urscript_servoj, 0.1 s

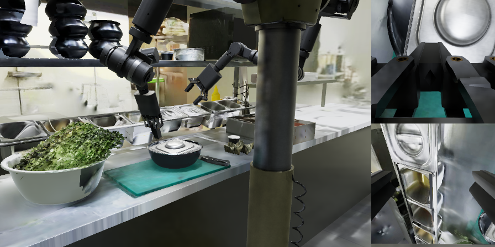R joints -77 99 74 -97 0 69 100, 565 -89 279, 64 27 -72, -75 1 -66, 76. L joints -111 -69 145 -95 -38 70 25, 428 217 153, 10 -36 -93, -97 -26 0, 0. Camera -590 922 444, 75 -63 -19, -65 -76 0
servoj([-1.3381, 1.7307, 1.2991, -1.6928, 0.0046, 1.1979, 1.7424]) # right
rq_move(4) # right
servoj([-1.9342, -1.2114, 2.5315, -1.6494, -0.6570, 1.2188, 0.4285]) # left
rq_move(255) # left

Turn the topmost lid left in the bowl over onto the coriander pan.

servoj([-1.3295, 1.7302, 1.3036, -1.6869, 0.0082, 1.2043, 1.7387]) # right
rq_move(1) # right
servoj([-1.9237, -1.2455, 2.5207, -1.6188, -0.6335, 1.2214, 0.4357]) # left
